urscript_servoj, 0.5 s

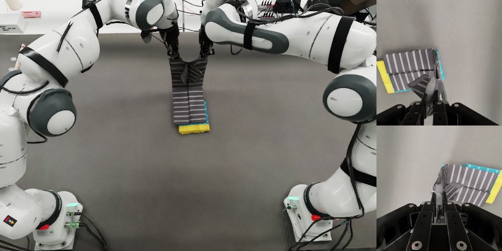R joints 11 35 30 -78 -14 113 118, 597 -95 270, 3 13 -99, -97 -24 -6, 11. L joints -32 43 -9 -57 -3 104 -122, 584 18 276, -6 -17 -98, 99 -11 -4, 11. Camera -66 -7 1043, 39 -2 -92, -3 -100 1
servoj([0.1979, 0.6033, 0.5315, -1.3548, -0.2458, 1.9691, 2.0621]) # right
rq_move(223) # right
servoj([-0.5615, 0.7588, -0.1642, -1.0004, -0.0587, 1.8164, -2.1336]) # left
rq_move(222) # left

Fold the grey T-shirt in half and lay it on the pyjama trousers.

servoj([0.2024, 0.6025, 0.5306, -1.3461, -0.2790, 1.9621, 2.0530]) # right
rq_move(254) # right
servoj([-0.5753, 0.7804, -0.1510, -0.9762, -0.0419, 1.8207, -2.1291]) # left
rq_move(255) # left
